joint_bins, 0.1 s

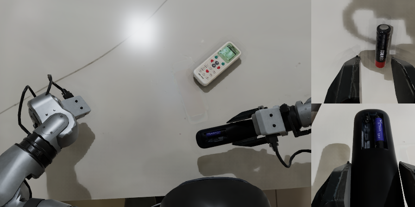R joints -13 -52 -1 -19 22 15 88, 185 -110 85, -13 83 -54, 99 17 2, 42. L joints -61 84 -69 -17 0 75 -74, 205 308 17, -15 22 -96, -81 -59 -1, 26. Camera 107 67 733, 22 -1 -97, -4 -100 0

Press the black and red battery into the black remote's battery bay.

128 128 128 128 128 128 128 0 128 128 128 128 128 128 128 86
